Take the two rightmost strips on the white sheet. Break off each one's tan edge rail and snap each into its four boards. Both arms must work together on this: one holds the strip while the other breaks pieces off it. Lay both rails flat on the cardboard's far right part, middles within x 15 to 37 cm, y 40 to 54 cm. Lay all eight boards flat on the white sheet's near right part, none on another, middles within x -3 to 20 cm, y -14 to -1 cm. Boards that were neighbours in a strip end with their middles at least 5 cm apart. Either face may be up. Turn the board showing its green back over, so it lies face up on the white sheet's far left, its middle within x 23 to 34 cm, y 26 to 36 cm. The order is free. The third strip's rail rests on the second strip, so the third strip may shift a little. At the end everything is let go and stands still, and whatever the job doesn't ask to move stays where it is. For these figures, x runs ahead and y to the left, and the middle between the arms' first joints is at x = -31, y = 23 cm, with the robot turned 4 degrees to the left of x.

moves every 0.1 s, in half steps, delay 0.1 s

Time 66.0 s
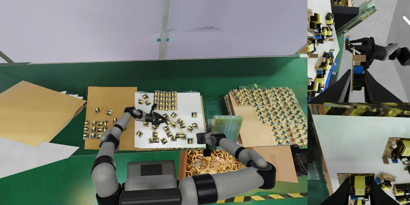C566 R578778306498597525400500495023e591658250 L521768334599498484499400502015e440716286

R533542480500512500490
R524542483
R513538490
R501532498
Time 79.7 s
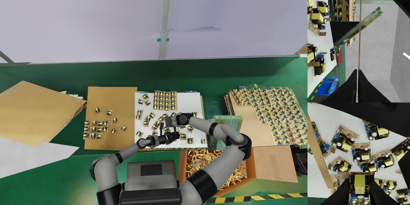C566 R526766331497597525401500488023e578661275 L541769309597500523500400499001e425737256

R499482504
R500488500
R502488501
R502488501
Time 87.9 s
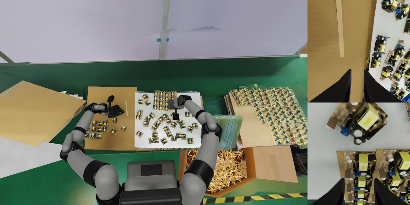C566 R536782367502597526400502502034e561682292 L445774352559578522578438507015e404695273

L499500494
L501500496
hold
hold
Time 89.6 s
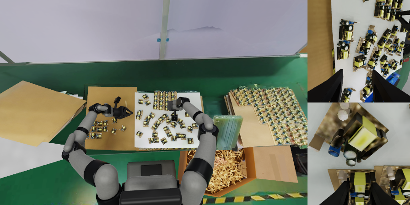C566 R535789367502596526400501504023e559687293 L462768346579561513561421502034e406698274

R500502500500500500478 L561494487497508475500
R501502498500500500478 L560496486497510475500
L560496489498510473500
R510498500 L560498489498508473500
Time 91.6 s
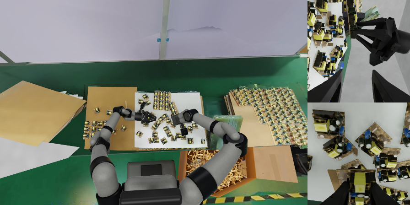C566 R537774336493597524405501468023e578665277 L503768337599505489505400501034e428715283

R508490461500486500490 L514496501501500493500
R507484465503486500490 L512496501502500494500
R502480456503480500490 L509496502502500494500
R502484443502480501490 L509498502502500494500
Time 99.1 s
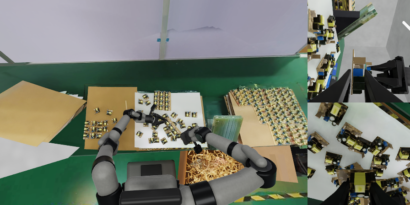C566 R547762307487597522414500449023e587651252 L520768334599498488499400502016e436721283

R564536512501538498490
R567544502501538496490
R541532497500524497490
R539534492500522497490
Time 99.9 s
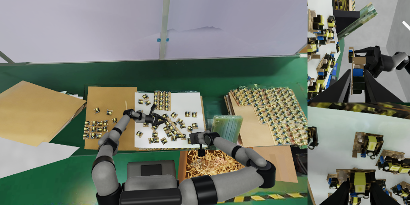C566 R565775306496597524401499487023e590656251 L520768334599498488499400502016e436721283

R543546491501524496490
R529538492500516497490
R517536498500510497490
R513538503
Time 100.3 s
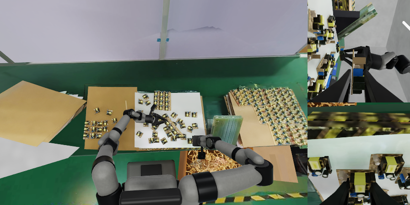C566 R572784303500597523400500501023e591660253 L520768334599498488499400502016e436721283

R502532507
R499526507
R500516510
R499510507
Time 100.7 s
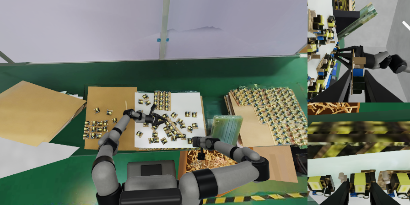C566 R573789303501597523400500502023e591663256 L520768334599498488499400502016e436721283

R499506507503498500514
R501506508503498500513
R501506508501500498512
R497504508
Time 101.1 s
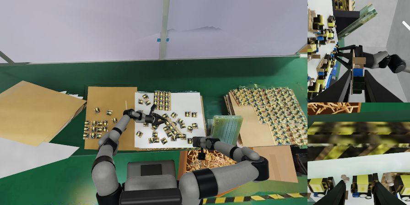C566 R573789303501597523400501502032e591664256 L520768334599498488499400502016e436721283

R497504508
R495504506
R497504508
R495504506
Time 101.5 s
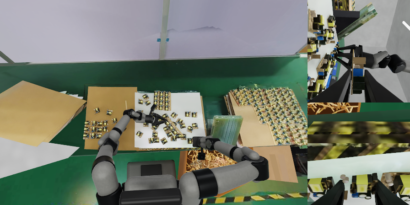C566 R573789303501597523400501502034e591663255 L520768334599498488499400502016e436721283

R497504508
R497492508
R497482508
R490456513501496498500
R482434519503494500500
R461428546504480498500
R443436562504470498500
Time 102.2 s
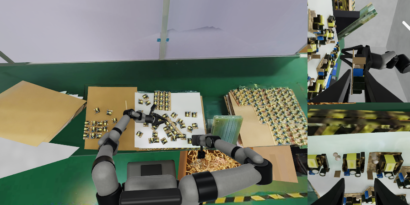C566 R570781305499597523400500497034e590659254 L520768334599498488499400502016e436721283

R434448565506466499500
R432456561504470501500
R440464547502472501500
R464478530502482501500
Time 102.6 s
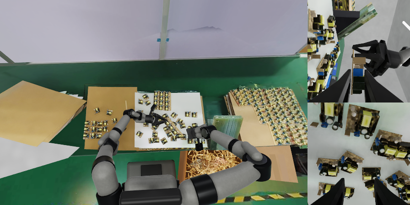C566 R559771315495597523403500477034e588656257 L520768334599498488499400502016e436721283

R466476534503482500500
R456470537501478498500
R442466541503474500500
R435470528506472499500
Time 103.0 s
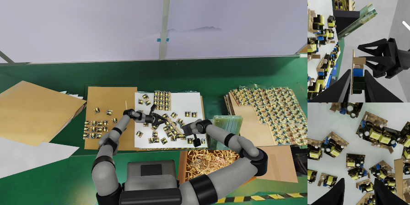C566 R551767320491597522407499464034e585656261 L520768334599498488499400502016e436721283

R442484503503474500500
R445488490502476501500
R454494484500480500500
R466496486500486500500
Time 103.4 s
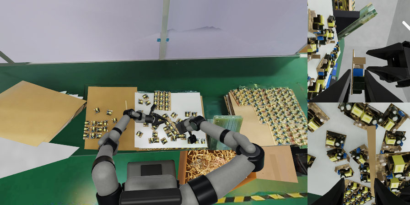C566 R540763321487597522414500449034e583654264 L520768334599498488499400502016e436721283

R471500485500488500500
R476500489503490500500
R479498491503492500500
R486498499
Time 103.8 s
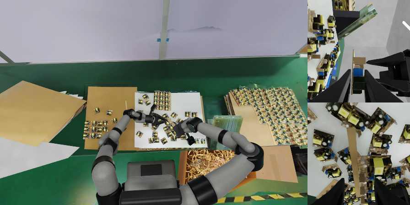C566 R536763317486597520417499444034e583654265 L520768334599498488499400502016e436721283

R488498503503496500500
R487498500503494500500
R484498498503494500500
R482498496503494500500
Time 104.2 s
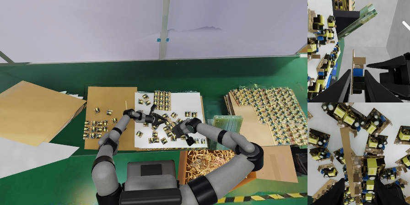C566 R535763317485597520418500442034e582654265 L520768334599498488499400502016e436721283

R486498502
R489498504
R489498504503496500500
R490498503
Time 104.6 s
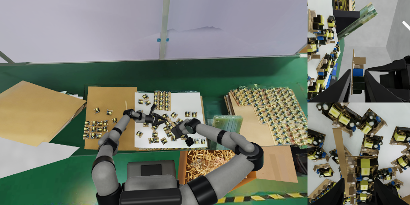C566 R534763316485597520420499441034e582654265 L520768334599498488499400502016e436721283

R492498504
R492498504
R493498505
R493498505
R495498503
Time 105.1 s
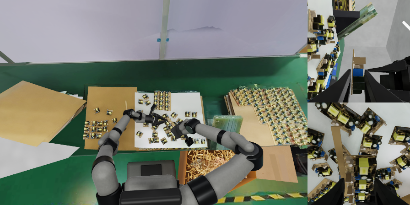C566 R533763316484597520420499440034e582654265 L520768334599498488499400502016e436721283

hold
hold
hold
hold
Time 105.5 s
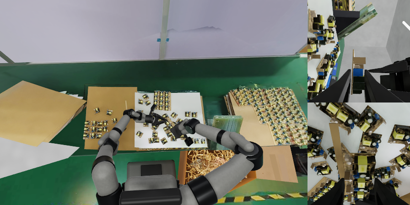C566 R532763316484597520420500439034e582654266 L520768334599498488499400502016e436721283

R500508500
R496516499500502497500
R497528498
R497534495495502496500
R504532495
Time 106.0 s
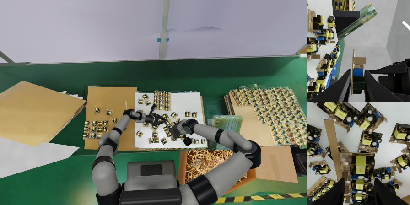C566 R531765317486597521421502439034e581655267 L520768334599498488499400502016e436721283

R505524497
R505516497
R506512499
R506508499500502500465
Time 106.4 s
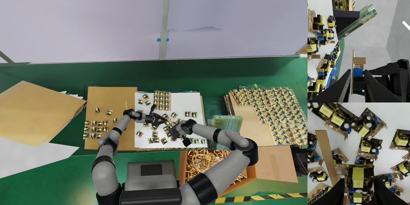C566 R531769316487597520420502439034e581657269 L520768334599498488499400502016e436721283

R507506501500502500465
R505504497497502500477
R505504497497502500478
R505504497497502500478
R509504492
R514502486
R519500476
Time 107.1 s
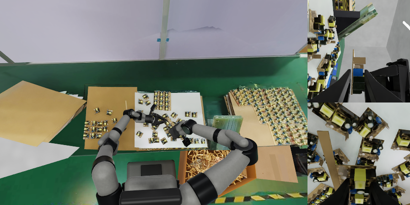C566 R531769316487597521420502440023e581657269 L520769334599499488499400502016e436721283

R523498470
R519484472
R508464483
R501460493
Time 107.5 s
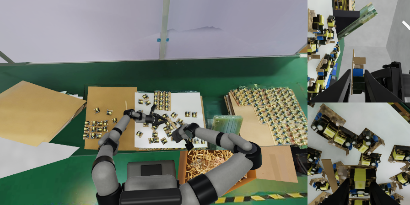C566 R535768310488597519420502440023e583656265 L521768333599498488499400502016e437721283

R501468496
R499480494
R497486495
R495490496
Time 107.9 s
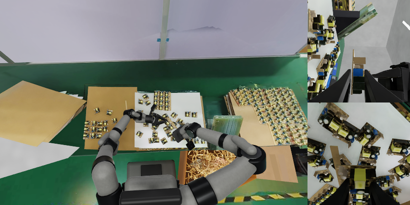C566 R535764311488597521420503440023e583653262 L520768333599498488499400502016e436721283

R495492496
R498494496
R498496496
R497494498
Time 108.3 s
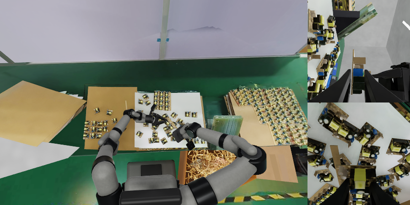C566 R535763310488597520420502440023e583653262 L520768334599498488499400502016e436721283

R497496498
hold
hold
hold
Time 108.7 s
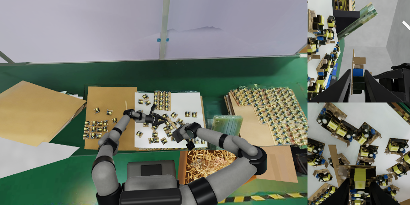C566 R535763310487597520420502440023e583652262 L520768334599498488499400502016e436721283

hold
R508500506500502500490
R514500511502506501490
R533502526502516501490
R552504541501524498490
R556510554504530498490
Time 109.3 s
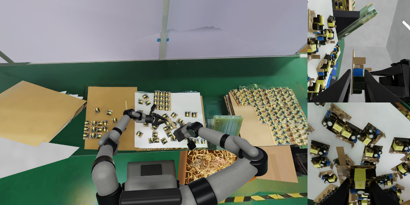C566 R539762312488597520416501445023e584653261 L520768334599498488499400502016e436721283

R552522551503532500490
R542522541501524498490
R538528542501522498490
R532536550501526498490
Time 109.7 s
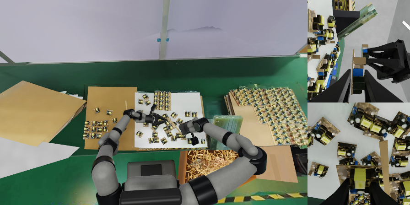C566 R548765321491597523407501463023e584655263 L520768334599498488499400502016e436721283

R530536546502524497490
R527540544502522497490
R529544551501526498490
R527540547501524498490
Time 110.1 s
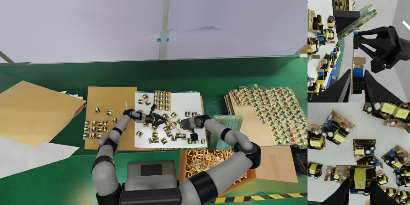C566 R555772332496597525402501482023e583661268 L520768334599498488499400502016e436721283

R523542541501522498490
R527546547501526498490
R523546541502522497490
R514542524501516496490
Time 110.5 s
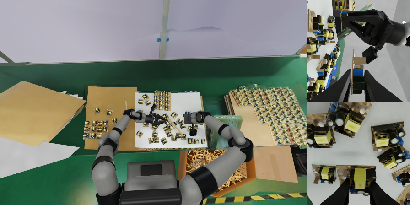C566 R560778340500596527400501496023e582667273 L520768334599498488499400502016e436721283

R504542511500508497490
R504542511
R502536507
R500530503
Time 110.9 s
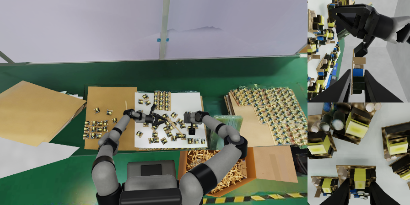C566 R561785342502596526400502502023e581673276 L520768334599498488499400502016e436721283

R496518505
R498512506
R498506506500498500514
R499506504500498500514
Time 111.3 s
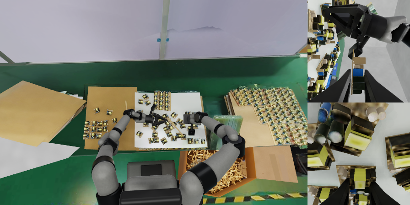C566 R561788342502596526400502502023e580675277 L520768334599498488499400502016e436721283

R499504504501500498512
R498504503
R497504500
R499506502
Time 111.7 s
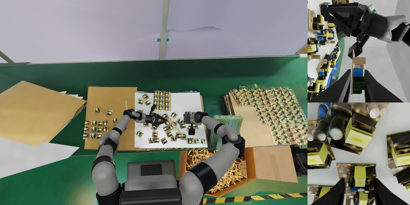C566 R561788343502596526400502502034e580675277 L520768334599498488499400502016e436721283

R499504502
R499492502
R503478502
R497454498500496500500
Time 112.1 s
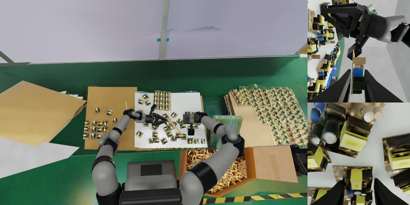C566 R560788342502596526400501501034e580674277 L520768334599498488499400502016e436721283

R491432495500494500500
R473426486501482498500
R456434475500470497500
R442440470497464498500
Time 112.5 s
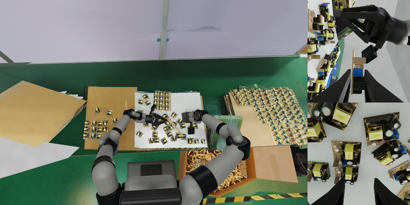C566 R553776340499597526401502489034e581666274 L520768334599498488499400502016e436721283

R438438472498464499500
R438446472500464500500
R443458468500466500500
R463474473497476500500
